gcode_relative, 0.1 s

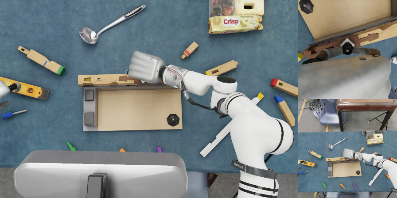R 458 -26 138, 1 1 -100, 27 96 1, 21, tips 4 99 115, -9 120 146, -17 78 93, -35 75 87, -51 83 81. L 373 368 213, -1 -28 -96, 75 -64 18, 38, tips -1 87 124, 19 121 151, 18 80 75, 34 84 73, 51 87 68. Camera 226 -42 1136, 15 0 -99, 0 -100 0

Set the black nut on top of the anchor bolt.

T1 G91 G1 X0.8 Y0.4 Z-0.1 A-0.3 B-0.3 C-2.9 S0.0
T2 G91 G1 X0.0 Y0.0 Z0.0 A0.0 B0.0 C0.0 S42.5
